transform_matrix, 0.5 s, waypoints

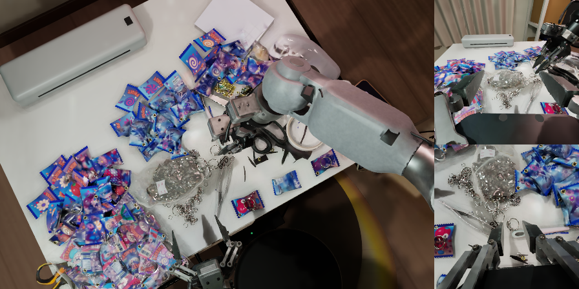R 680 83 39, 4 47 -88, 100 -9 0, 33. L 541 213 146, 95 -15 -27, -15 -99 1, 88. Camera 450 210 1214, 20 -11 -98, -48 -88 0
right matrix: 0.078 0.996 0.043 0.680 0.879 -0.089 0.468 0.083 0.470 0.001 -0.883 0.039; gripper: 0.033
left matrix: 0.265 -0.150 0.952 0.541 -0.035 -0.989 -0.146 0.213 0.964 0.006 -0.268 0.146; gripper: 0.088

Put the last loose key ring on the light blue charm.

right matrix: 0.071 0.997 0.043 0.681 0.881 -0.083 0.465 0.084 0.467 0.005 -0.884 0.009
